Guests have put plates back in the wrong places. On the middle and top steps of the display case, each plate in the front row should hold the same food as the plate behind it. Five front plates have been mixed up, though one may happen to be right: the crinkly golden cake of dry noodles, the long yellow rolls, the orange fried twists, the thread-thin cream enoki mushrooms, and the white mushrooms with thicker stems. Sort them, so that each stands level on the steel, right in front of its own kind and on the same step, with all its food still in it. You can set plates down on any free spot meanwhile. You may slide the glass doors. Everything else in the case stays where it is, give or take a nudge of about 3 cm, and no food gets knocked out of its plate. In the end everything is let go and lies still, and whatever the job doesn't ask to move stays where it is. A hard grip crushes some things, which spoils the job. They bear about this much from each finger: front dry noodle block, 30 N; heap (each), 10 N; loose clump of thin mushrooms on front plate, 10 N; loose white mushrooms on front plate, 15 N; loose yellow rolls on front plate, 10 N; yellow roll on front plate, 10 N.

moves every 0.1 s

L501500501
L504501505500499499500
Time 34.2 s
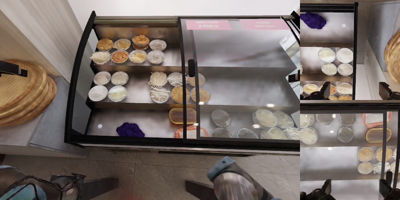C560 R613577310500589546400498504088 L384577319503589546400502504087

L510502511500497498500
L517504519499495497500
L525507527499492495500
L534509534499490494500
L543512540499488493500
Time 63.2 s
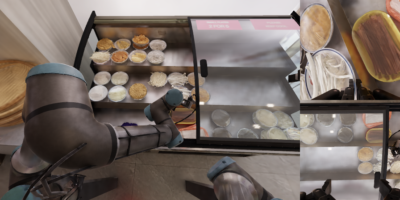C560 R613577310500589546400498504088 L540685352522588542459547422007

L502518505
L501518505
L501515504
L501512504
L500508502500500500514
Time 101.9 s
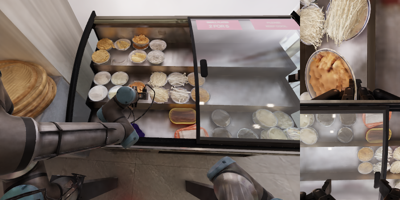C560 R613577310500589546400498504088 L472678357501587549496549413007

L500523506
L500524506
L500521505
L500521505
L500521505
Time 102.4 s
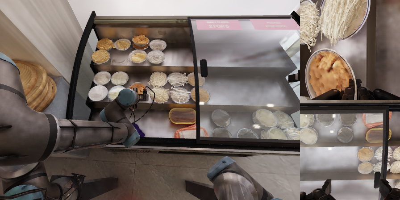C560 R613577310500589546400498504088 L472684358501587549496549413007

L500520505
L500520505
L500516504
L500513503
L500509502500500500514
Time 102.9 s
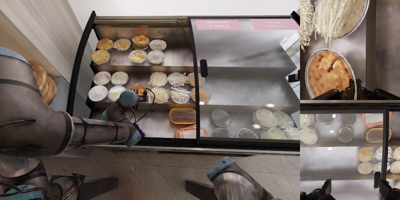C560 R613577310500589546400498504088 L472690359501587549496549413007

L500506501500500500507
L500504500500500500507
L500502500500500500507
L500502499
hold
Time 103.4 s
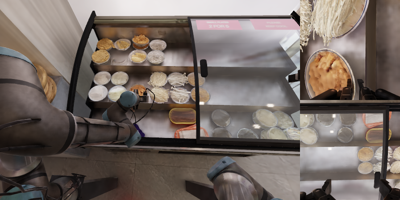C560 R613577310500589546400498504088 L472691360501587549496549413013

L500494495
L500487491
L500474484
L500462479
L499460487
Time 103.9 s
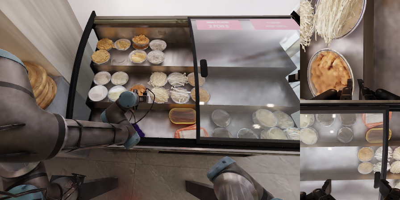C560 R613577310500589546400498504088 L472686357500587549496549413013

L498460496
L498470501
L499480503
L499488503
L500493502
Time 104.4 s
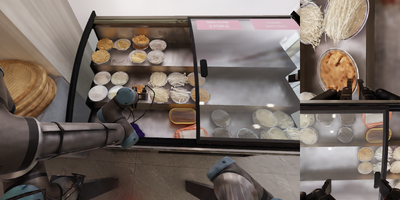C560 R613577310500589546400498504088 L471679356500587549496549413013

L500496501
L500497500
L500497500
hold
hold
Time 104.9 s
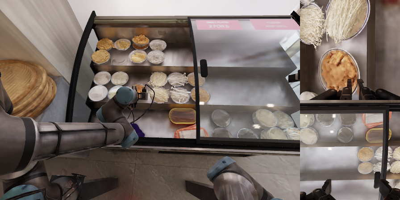C560 R613577310500589546400498504088 L471677356501587549496549413013

hold
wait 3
L501501504500501500500
L504499515499503500500
L508495533498507500500
L511491554496511500500
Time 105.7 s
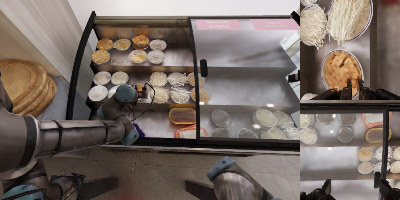C560 R613577310500589546400498504088 L472677360502587548494548413013

L511485575495515501500
L508479594495519500500
L501472609496522500500
L491465618498524499500
L480460621500525499500
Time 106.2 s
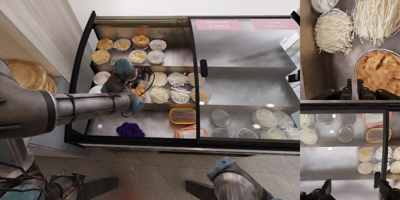C560 R613577310500589546400498504088 L475671384510590543479545413013

L480469593501519499500
L474468587502518499500
L470469579503516499500
L469470571504515499500
L473476557503512499500
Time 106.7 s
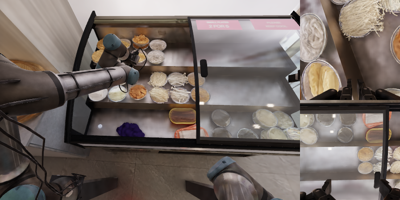C560 R613577310500589546400498504088 L467660413520589542463546420013

L481484538502508499500
L488491523501505499500
L494497512
L497500506
L498501502
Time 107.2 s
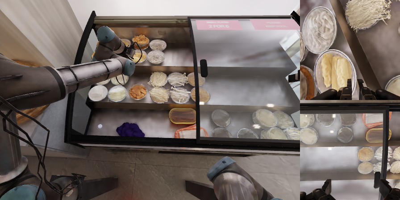C560 R613577310500589546400498504088 L463656422524587542458548423013

L499502501
L499502500
hold
hold
hold
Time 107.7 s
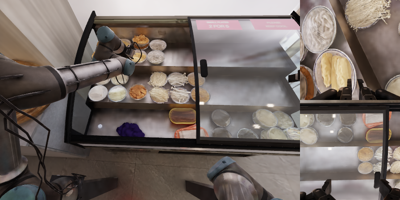C560 R613577310500589546400498504088 L462656422524588542457548423013

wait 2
L501506502
L502511504
L502516506
L503519508
L502516508
L503517509
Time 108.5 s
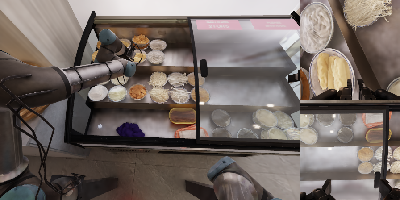C560 R613577310500589546400498504088 L463661424524588542457548423013

L503517510
L504515509
L504513508
L503509506501500500486
L502506504501500500486
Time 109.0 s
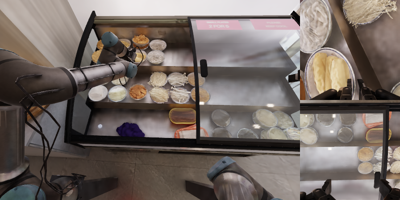C560 R613577310500589546400498504088 L464665426524588542458548423013

L501503503501500500486
L501501502
L501500501500500500493
L501500501500500500493
L501498500500500500493
L501495499
L500487497
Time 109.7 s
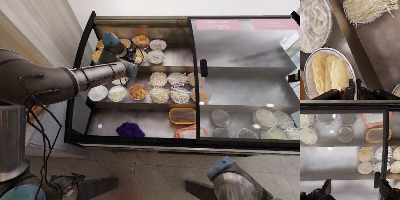C560 R613577310500589546400498504088 L464666426524587542458549424007

L500478495
L497466493
L494456493
L478451494
L463447496
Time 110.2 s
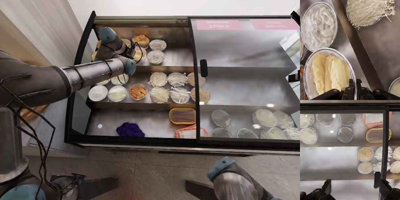C560 R613577310500589546400498504088 L462657425523588542457548423007

L446446498
L435445499
L447457499
L462469499
L478481499
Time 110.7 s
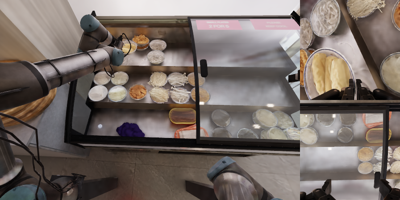C560 R613577310500589546400498504088 L448644425523588542457548423007

L488489499
L495494499
L500498500
L503501500
L504502500
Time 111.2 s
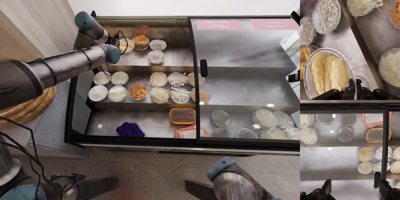C560 R613577310500589546400498504088 L444641424524587542458549424007

L504503500
L504503500
L504503500
L502503500
L501503500
L500502500
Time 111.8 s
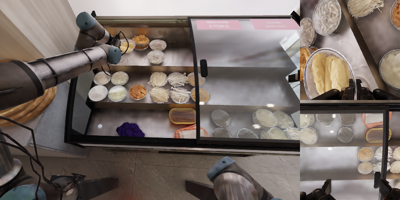C560 R613577310500589546400498504088 L445641424524587543458549424007

hold
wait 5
L494503500
L489506500
L485510499
L482512499
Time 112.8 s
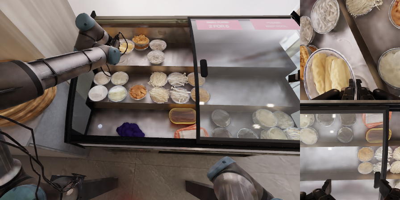C560 R613577310500589546400498504088 L443643424524587542458548424007

L481513499
L480514499
L482513499
L482514499
L482514499
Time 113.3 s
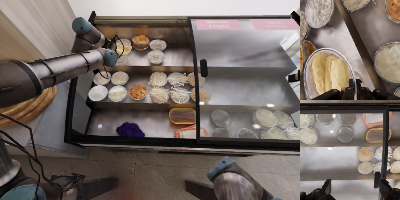C560 R613577310500589546400498504088 L438647424524587542458549424007

L481515499500500501493
L480515499
L480515499
L480515499
L482514499
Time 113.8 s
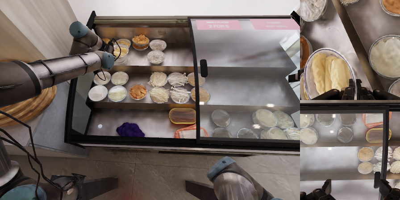C560 R613577310500589546400498504088 L432651423523588542457548423007

L487516501
L492519503
L496521504
L498523505
L499523506
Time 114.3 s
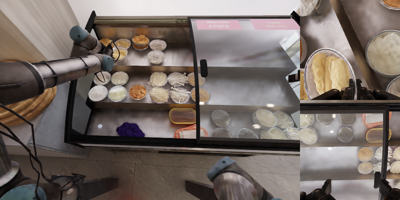C560 R613577310500589546400498504088 L429656424523588542457548423007

L500523506
L500522506
L500520506
L500519506
L500516505
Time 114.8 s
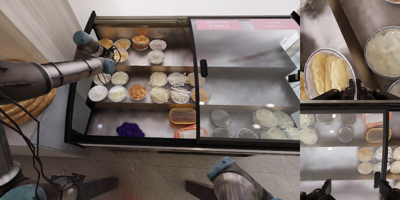C560 R613577310500589546400498504088 L429663425523588542457548423007

L501512504
L501508503500500500514
L500505502500500500507
L500503501500500500507
L500502500500500500507
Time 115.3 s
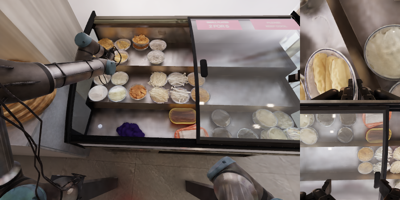C560 R613577310500589546400498504088 L429665426523588542457548423013

hold
hold
L498494496
L496487493
L493474487
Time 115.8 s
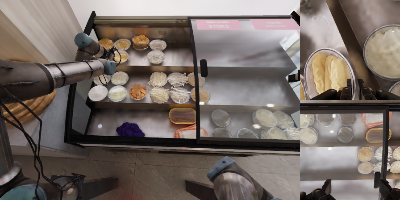C560 R613577310500589546400498504088 L429666426523588542457548423014

L490461482
L494459480500499500500
L498460480500498500500
L501470485
L502480490
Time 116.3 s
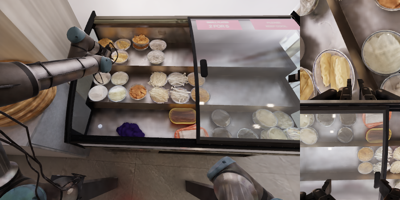C560 R613577310500589546400498504088 L427655420522588542458548423014

L503488494
L502493497
L501496498
hold
hold
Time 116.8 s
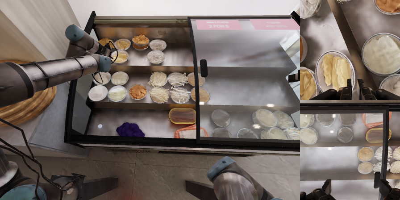C560 R613577310500589546400498504088 L427652419522588542459548422014

hold
L500502501
L500502501
L500502501
L500502501
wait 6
L503501497500499500500
L515508490499497500500
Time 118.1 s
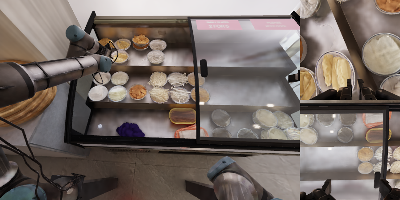C560 R613577310500589546400498504088 L428652419522588542459548422014

L531517477497494500500
L550528461496491501500
L565536445495487501500
L576543429496484501500
L581547415497482502500
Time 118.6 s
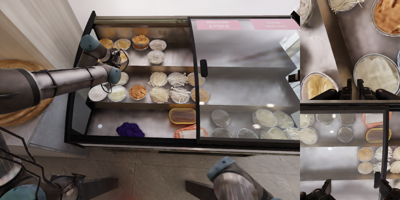C560 R613577310500589546400498504088 L440660409518590541465544417014

L563537430498486501500
L560536423499485501500
L556535417501484501500
L554535408502482501500
L549533403504482500500
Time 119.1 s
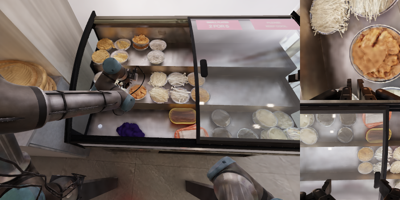C560 R613577310500589546400498504088 L462674382508590542481543412014

L541529406505483500500
L531523415506485499500
L522517430506487499500
L514511448505491499500
L508506467503494499500
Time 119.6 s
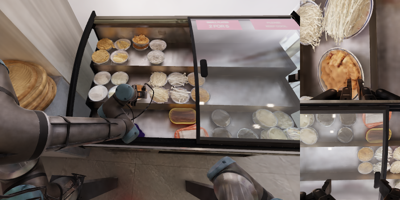C560 R613577310500589546400498504088 L471681359502588547494547412014

L505502481502497499500
L503500490
L502499495
L501499497
L501499498
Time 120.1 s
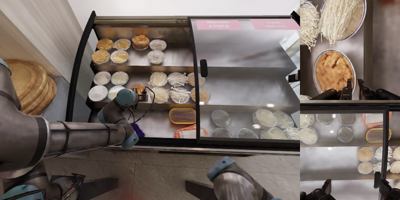C560 R613577310500589546400498504088 L472682355502588548496548412014

hold
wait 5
L499505503
L499511506
L498516508
L497521510
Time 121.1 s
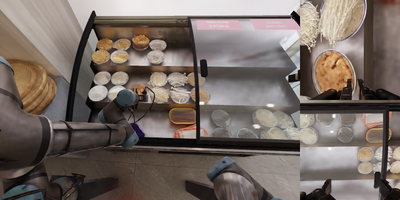C560 R613577310500589546400498504088 L472682356502587549496549413014

L497520509
L498520510
L499521510
L499519509
L499516508
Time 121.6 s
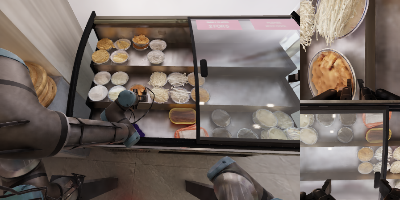C560 R613577310500589546400498504088 L472688359502587549496549413014

L499512506500500500486
L499508504500500500486
L500505503500500500486
L500504502
L500503502500500500493
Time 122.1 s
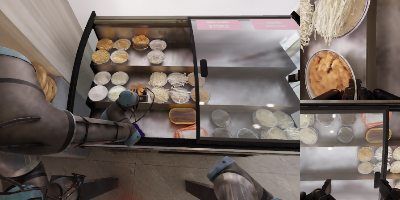C560 R613577310500589546400498504088 L472691360502587549497549413007

L499502501500500500493
L499500500499500500493
L498497498
L498488496
L498480494
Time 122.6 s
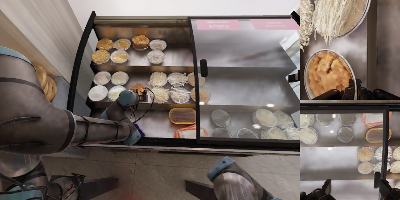C560 R613577310500589546400498504088 L472690360502588548496548413007

L499467496
L500458499
L501452516
L501449533
L500447551
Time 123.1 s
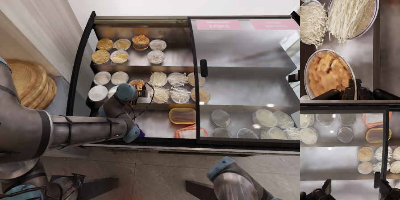C560 R613577310500589546400498504088 L471679363502588548496548412007

L499446563
L499445570
L499457555
L499456557
L499456560
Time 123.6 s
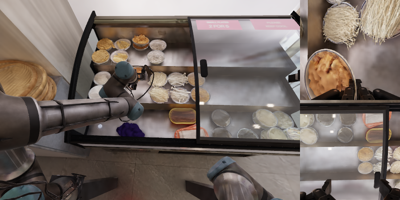C560 R613577310500589546400498504088 L471666380502588548497548412007

L499454567
L498451573
L498449576
L498460558
L498472540
